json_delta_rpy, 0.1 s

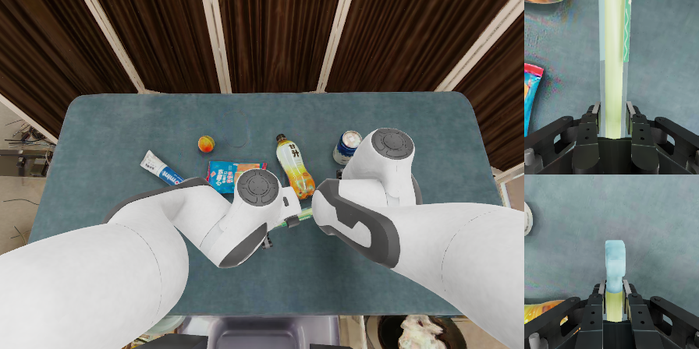R 470 -211 92, 0 0 -100, -93 -36 0, 17. L 382 12 79, 0 1 -100, -93 -37 0, 27. Camera 220 -12 859, 38 3 -93, 7 -100 -1

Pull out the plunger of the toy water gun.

{"right": {"position": {"x": 0.4, "y": -0.2, "z": 0.4}, "grip": 0.00}, "left": {"position": {"x": -1.7, "y": 0.8, "z": 0.8}, "rotation": {"roll": 0.1, "pitch": 0.0, "yaw": -0.3}, "grip": 0.00}}
